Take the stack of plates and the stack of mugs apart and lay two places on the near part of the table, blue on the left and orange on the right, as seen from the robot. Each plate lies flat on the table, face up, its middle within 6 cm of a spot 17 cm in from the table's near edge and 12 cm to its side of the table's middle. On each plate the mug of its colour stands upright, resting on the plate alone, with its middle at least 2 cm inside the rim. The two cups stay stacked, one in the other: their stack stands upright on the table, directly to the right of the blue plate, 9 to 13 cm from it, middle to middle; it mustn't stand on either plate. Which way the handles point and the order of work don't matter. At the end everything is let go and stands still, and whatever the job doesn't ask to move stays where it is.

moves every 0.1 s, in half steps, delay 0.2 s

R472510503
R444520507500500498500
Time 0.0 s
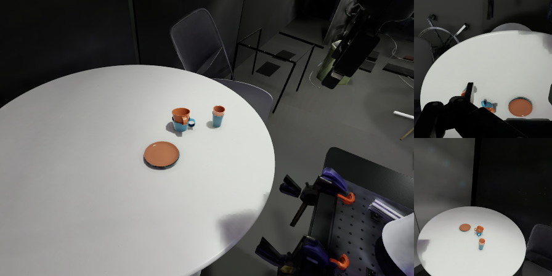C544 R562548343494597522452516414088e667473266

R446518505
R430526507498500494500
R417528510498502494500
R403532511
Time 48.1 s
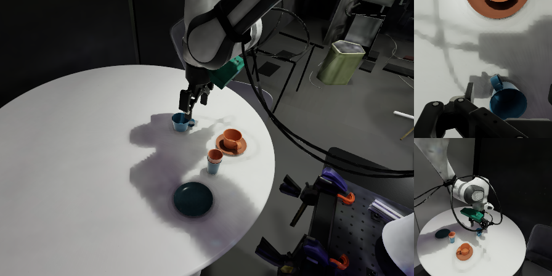C544 R502615395500600501449501414087e579481333

R461524514496494500500
R463522512496494500500
R470518509496494500500
R476516507496494500500
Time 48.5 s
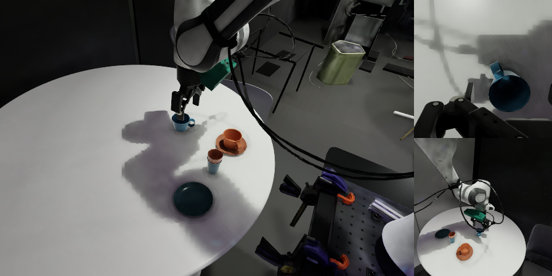C544 R498618397500600501450501413087e576486335

R480516505496494500500
R482516503498494500500
R482518503498494500500
R482518501498494500500
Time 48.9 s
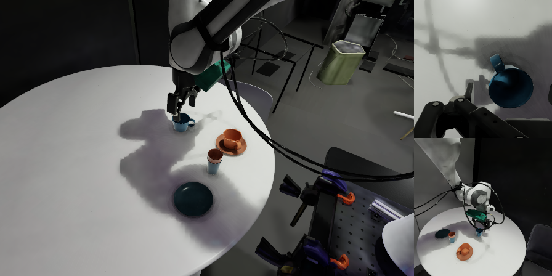C544 R495620398500600501451501413087e574489337

R486512501496494502500
R488508501496494502500
R492504500496494502500
R494500500
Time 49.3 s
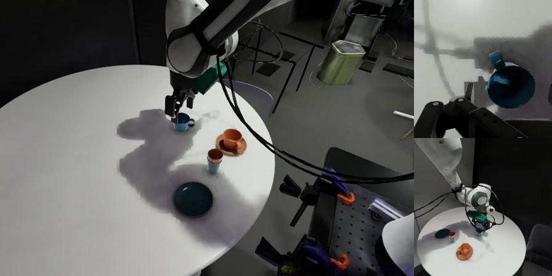C544 R494622399501600501451501413087e572491337

R494500498
R494500498
R496500498
R496500498
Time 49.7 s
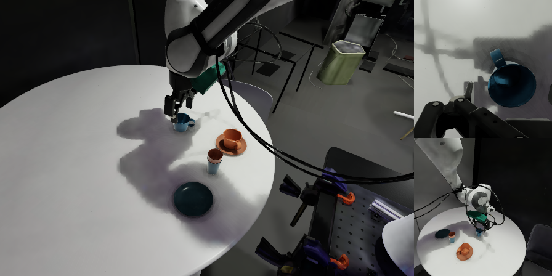C544 R494622399501600501453501412087e572491338

hold
hold
hold
hold
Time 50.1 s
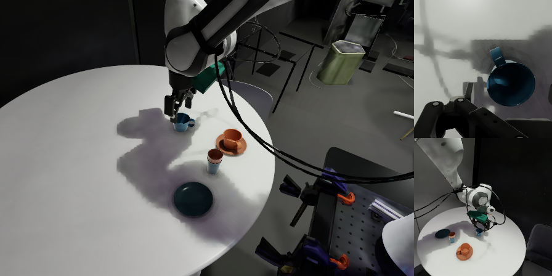C544 R493622399500600500454500411087e572492338

R498500496
R498510496
R500520496
R500524498
R498526500
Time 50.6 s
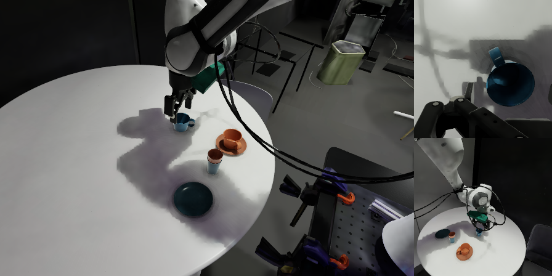C544 R493623399500600499454499411087e572492339

R496522502
R494518504
R492512506
R492508506
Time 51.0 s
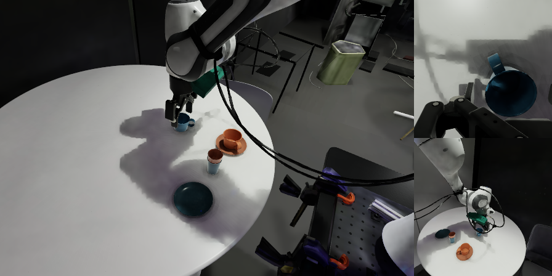C544 R494626398501600498454499411087e572494339

R492504506
R492502506
R492502506504500504460
R492500506504500504460
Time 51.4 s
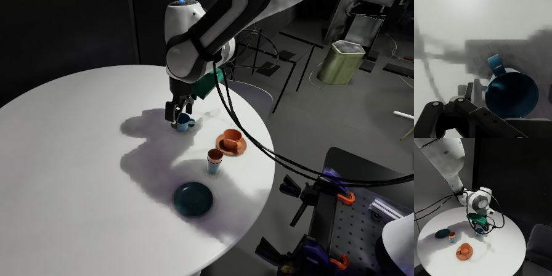C544 R494627398502600498454499411087e571494340

R496502504504500502460
R498502502502500500460
R500478494502500500460
R502454490502500500460
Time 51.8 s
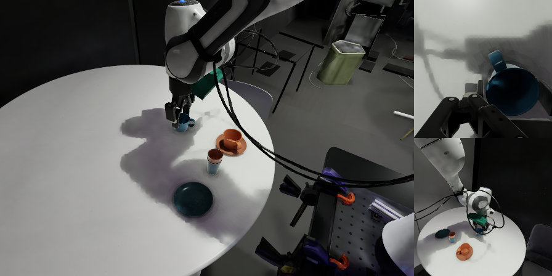C544 R493627399500600499454499411059e571494340

R502440462502500500460
R505432436500502498460
R512432412
R521442395
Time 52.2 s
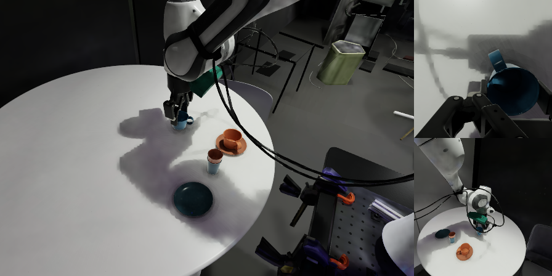C544 R491623397498600500455499411059e572492338

R530450387
R534458387
R534464387
R533468389
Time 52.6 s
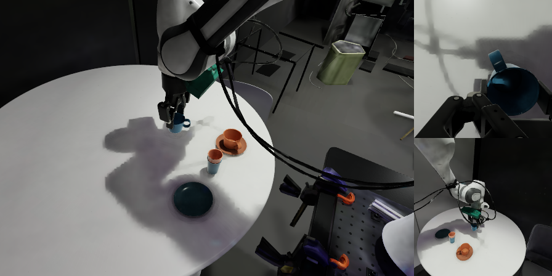C544 R490618383499600499455499411059e573485331

R533470389
R535474390
R537476392
R539478394
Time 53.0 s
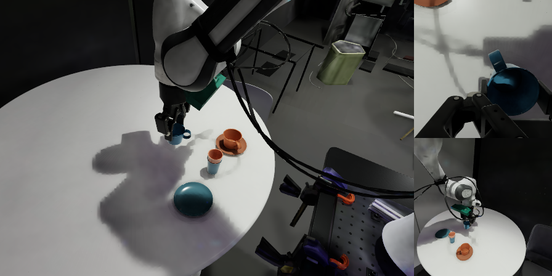C544 R490616368500600498455498411059e575480325

R541482394
R541486396
R543488398
R547492400
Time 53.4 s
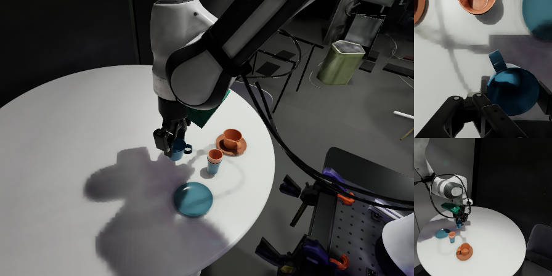C544 R492615353500600498455498411059e576475319

R553498402
R555500409
R560506427
R563508445
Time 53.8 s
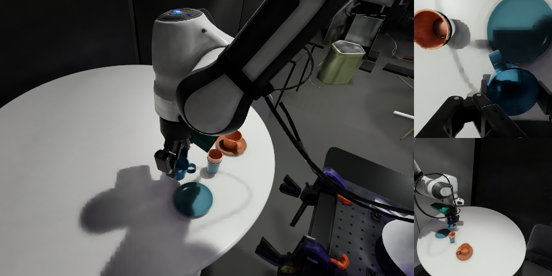C544 R495617338500600498454498411059e578473314

R560508463
R553504475
R543504484
R534504492506502500490
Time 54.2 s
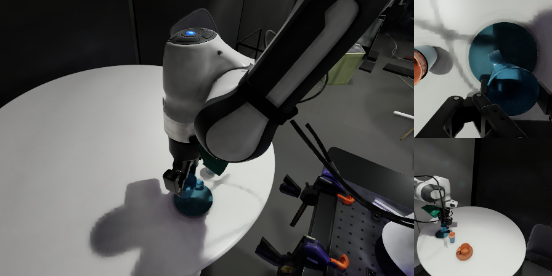C544 R501621331500600497454498411059e578472312

R528506495506500500490
R526508499506500498490
R522504499
R520508501
